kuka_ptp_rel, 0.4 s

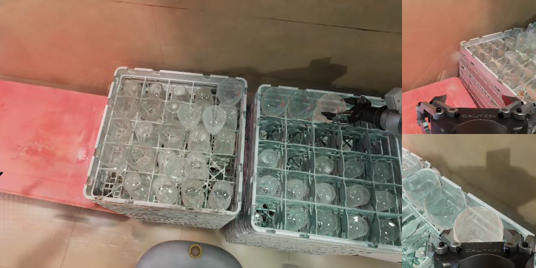R joints -132 -33 68 60 86 -6 -44, 650 -403 832, 51 46 -73, 66 -75 -1, 87. L joints 117 -38 -107 -93 -37 27 77, 297 553 944, 68 -43 -59, -50 -86 5, 101. Camera 168 -29 1667, 36 5 -93, 13 -99 0

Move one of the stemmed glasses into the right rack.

R: PTP_REL {A1 -0.02, A2 -0.07, A3 0.05, A4 -0.14, A5 0.02, A6 -0.05, A7 -0.16}
R: GRIP(101.0)
